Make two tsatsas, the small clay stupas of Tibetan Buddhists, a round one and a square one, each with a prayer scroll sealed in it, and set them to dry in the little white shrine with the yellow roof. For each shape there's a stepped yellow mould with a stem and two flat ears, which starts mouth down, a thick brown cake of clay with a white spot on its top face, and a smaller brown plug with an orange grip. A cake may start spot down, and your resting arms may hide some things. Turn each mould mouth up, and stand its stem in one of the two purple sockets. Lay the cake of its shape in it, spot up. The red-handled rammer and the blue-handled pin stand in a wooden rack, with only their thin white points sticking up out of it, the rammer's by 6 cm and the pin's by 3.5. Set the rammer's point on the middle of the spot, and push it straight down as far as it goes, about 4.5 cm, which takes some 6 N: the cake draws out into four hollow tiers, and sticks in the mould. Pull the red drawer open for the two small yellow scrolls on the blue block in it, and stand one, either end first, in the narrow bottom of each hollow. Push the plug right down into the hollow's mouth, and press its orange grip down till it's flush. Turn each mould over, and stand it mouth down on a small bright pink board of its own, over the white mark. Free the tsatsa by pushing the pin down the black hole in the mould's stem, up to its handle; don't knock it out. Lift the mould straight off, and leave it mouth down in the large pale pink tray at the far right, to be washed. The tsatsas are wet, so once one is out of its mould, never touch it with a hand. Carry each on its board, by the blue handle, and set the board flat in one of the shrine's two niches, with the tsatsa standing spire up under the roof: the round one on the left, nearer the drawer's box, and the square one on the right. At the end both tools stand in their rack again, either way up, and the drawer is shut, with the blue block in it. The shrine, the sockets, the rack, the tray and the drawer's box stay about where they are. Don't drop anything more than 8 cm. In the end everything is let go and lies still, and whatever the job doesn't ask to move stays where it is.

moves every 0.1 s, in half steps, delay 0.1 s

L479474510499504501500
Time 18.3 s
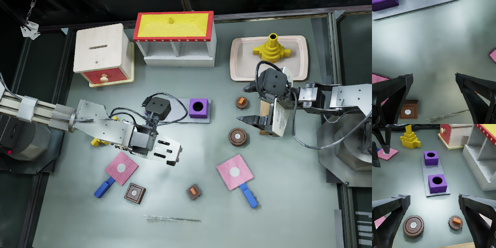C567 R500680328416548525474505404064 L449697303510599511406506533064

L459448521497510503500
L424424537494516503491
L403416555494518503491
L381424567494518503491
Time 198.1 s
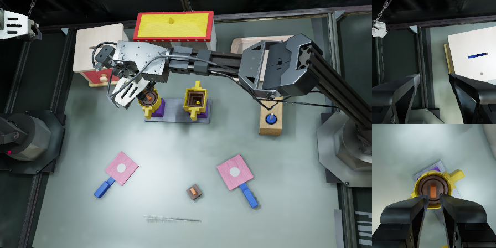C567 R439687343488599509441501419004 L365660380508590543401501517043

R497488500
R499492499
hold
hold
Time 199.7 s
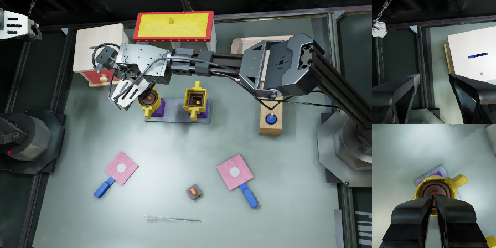C567 R438690343484598510442499419000 L365660380508590543401501517043

R507522499
R509520497
R509522497
R507518499
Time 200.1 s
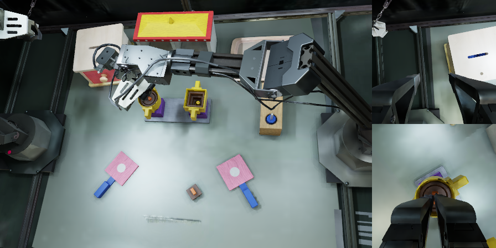C567 R438691343484598510442499419000 L365660380508590543401501517043

R506516497
R503512497
R503510500
R501510499
R503508500
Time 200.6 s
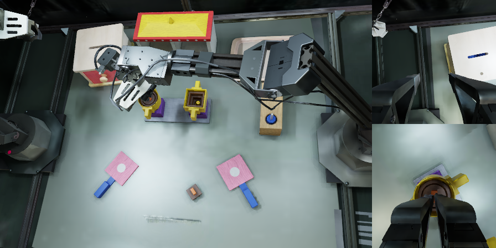C567 R439692343485598510441500419000 L365660380508590543401501517043

R501506499
hold
hold
hold
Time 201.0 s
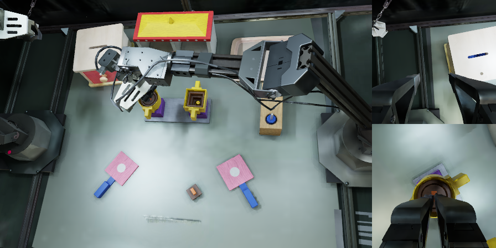C567 R439692343486599510441500419000 L365660380508590543401501517043

hold
R494488500500500503500
R491476503501500504500
R493466501
R490456501501500507500
R491450503501500504500
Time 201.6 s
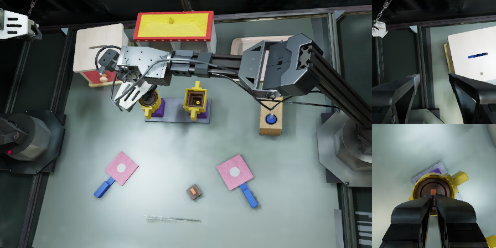C567 R439691343488599510441501419000 L365660380508590543401501517043

R492440500
R496446501
R494456500501498504500
R505456470499504504514
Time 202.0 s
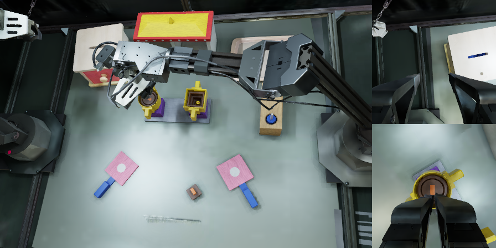C567 R440687343489599509441501419000 L365660380508590543401501517043

R517456442497510503509
R534460400496514501511
R547462374496516501505
R553470362496518501510
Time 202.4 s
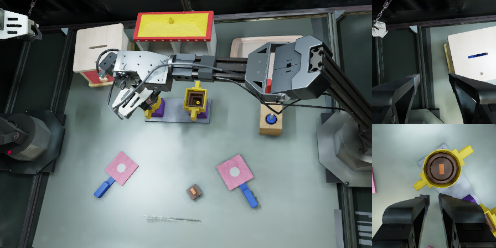C567 R446685328494600508433501425014 L365660380508590543401501517043

R555478364496518501507
R556490368494518500510
R556498371494518500507
R555508369494518500508
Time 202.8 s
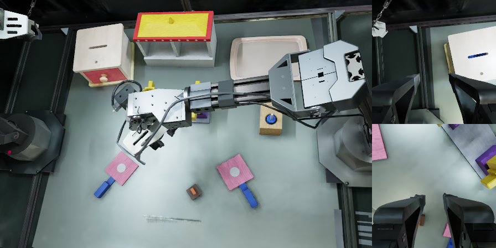C567 R457687304498600505424502435026 L365660380508590543401501517043

R553514371493520501505
R549536386492518500500
R541552405492516500500
R522560445496510501500
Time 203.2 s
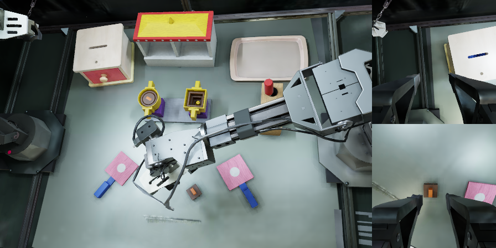C567 R466695283501600501417502444030 L365660380508590543401501517043

R506560477497504503500
R500540497
R497518503
R497504503
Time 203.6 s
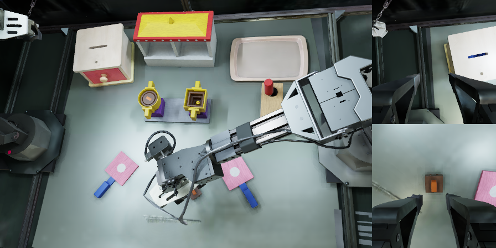C567 R467702280500600500416500445030 L365660380508590543401501517043

R497500506
R499500504
R499500504
hold
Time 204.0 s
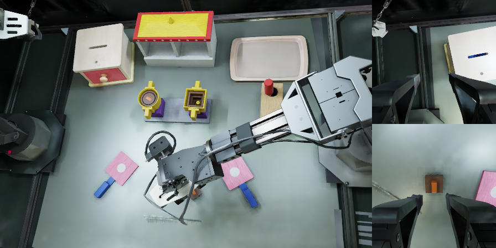C567 R467702280500600500416500446030 L365660380508590543401501517043

R497498503
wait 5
R500506500
R500512500
R497522500
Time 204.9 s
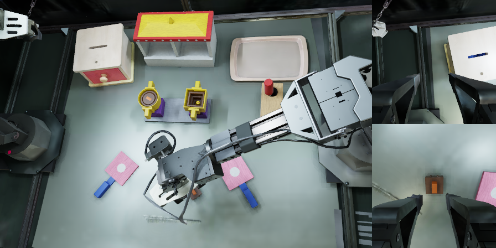C567 R466703280499600500416499446030 L365660380508590543401501517043

R501530501
R504526501
R503520500
R503520500
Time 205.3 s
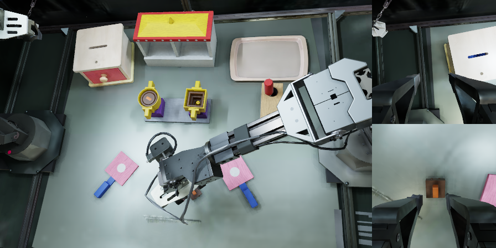C567 R466706280499600500416499446030 L365660380508590543401501517043

R503520500
R504520501
R504518501
R503518500
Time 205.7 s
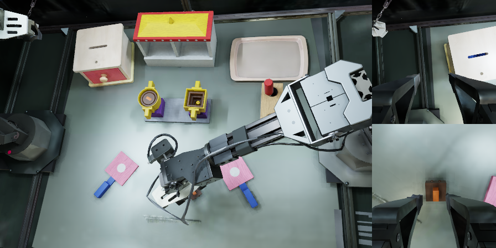C567 R466709280499600500416499446030 L365660380508590543401501517043

R503512500
R503508500
R504504501
R504504501
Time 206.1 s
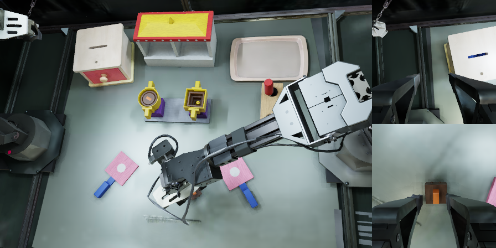C567 R466710280499600500416499446030 L365660380508590543401501517043

R503506500
R503504500
R503502500
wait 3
R500500500501502501470
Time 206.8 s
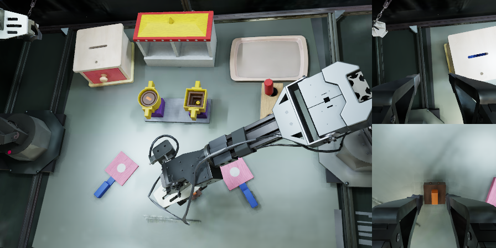C567 R467711280500600500416500446030 L365660380508590543401501517043

R500500500501502501470
R500500500500500500484
R500498500500500500493
R501498499500500500493
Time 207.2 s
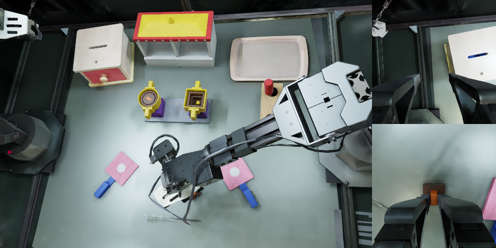C567 R467711280500600500416500446009 L365660380508590543401501517043

R500498500500500500493
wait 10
R492486497499500504493
R486476497498500507493
R486464497498500507493
R486458497
R494454500499500501493
R501452499500500500493
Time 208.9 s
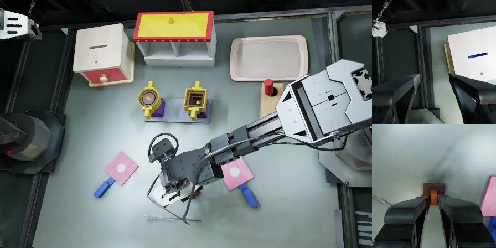C567 R467707280500600500415500447009 L365660380508590543401501517043

R503438517500506500493
R497426531500512503493
R496414565499524504493
R496406596499534504493
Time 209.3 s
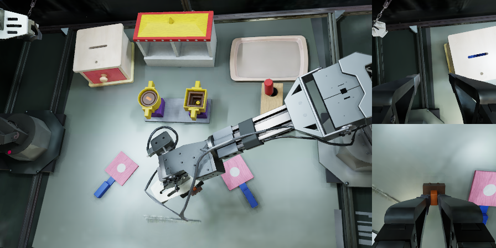C567 R469697285501600501413502451009 L365660380508590543401501517043

R498414619499540504493
R499422626500540503493
R503432627500540503493
R503440630501542504493
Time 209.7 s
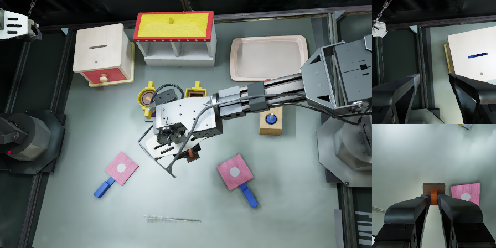C567 R470685306502600501404502472009 L365660380508590543401501517043

R505448632501544504493
R503454636501544504493
R505474634500546503493
R505490629500550503493
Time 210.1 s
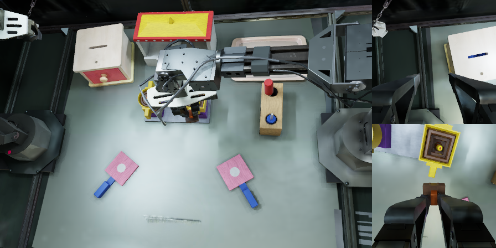C567 R471678329501600501400501498009 L365660380508590543401501517043

R501526582500534503493
R498552538500514500493
R494544506
R499530499
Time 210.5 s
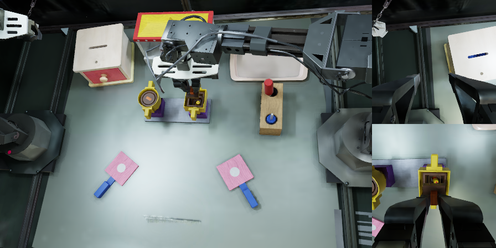C567 R472682339499600501401499513009 L365660380508590543401501517043

R499516499
R500512497
R500512497
R500512497
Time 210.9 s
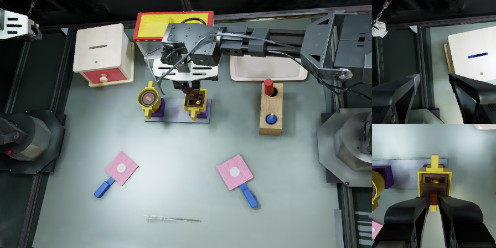C567 R471682339499600501401499513009 L365660380508590543401501517043

R499508499
R499504499
hold
hold
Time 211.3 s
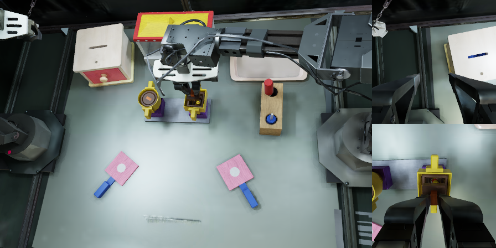C567 R471684339500600501401500513009 L365660380508590543401501517043

hold
R501502499499502501493
R501502499499504501493
R503504500
R503506500
R501506501
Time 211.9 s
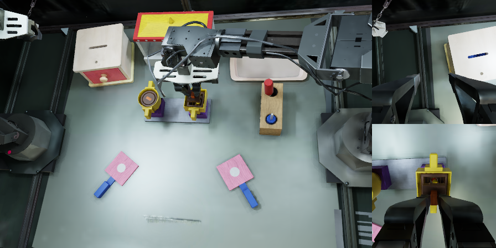C567 R472685339500600500401500514009 L365660380508590543401501517043

R503508503
R501512501
R500514503
R500514503
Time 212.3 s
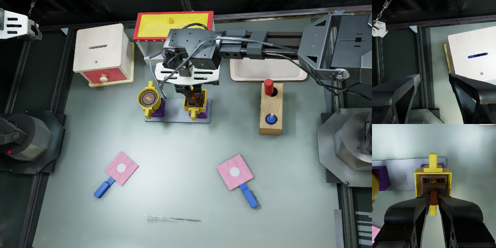C567 R472687339500600500401500514009 L365660380508590543401500517043

R501514501
R503512503
R501514501
R500508503
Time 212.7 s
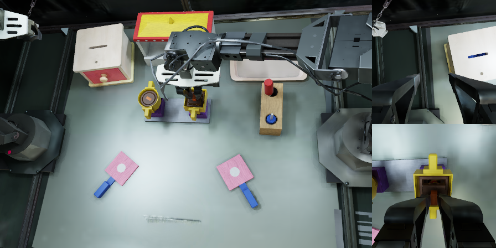C567 R472689339500600500401500514009 L365660380508590543401500517043

R501506504
R503502503
R503502503
R503502503
hold
R503504503
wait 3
R501506501
R500508500
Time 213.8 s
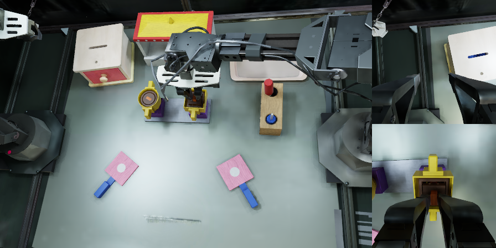C567 R472690339500600500401500514009 L365660380508590543401500517043

R500514500
R500516500
R499512499
R497508503
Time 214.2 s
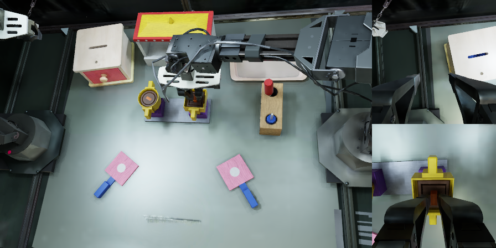C567 R472692339500600500401500515009 L365660380508590543401500517043

R497504500
R497504500
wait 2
R497502500500500500514
R497502500500500500510
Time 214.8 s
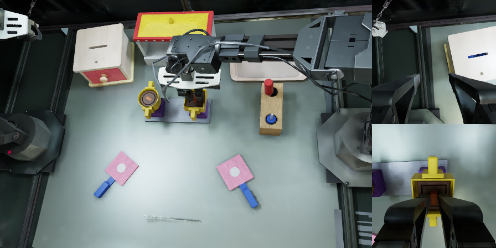C567 R472692339500600500401500515010 L365660380508590543401500517043

R497502500500500500507
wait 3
R497486500
R497472500
R499460501
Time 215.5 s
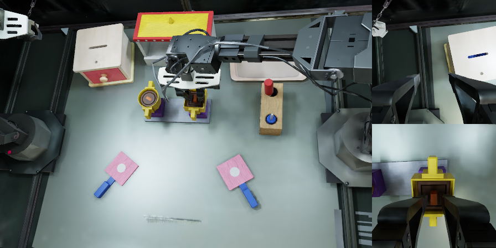C567 R472692339501600500401501515017 L365660380508590543401500517043

R496450501
R493456501501500504495
R493466501503500506495
R494472503503500506500
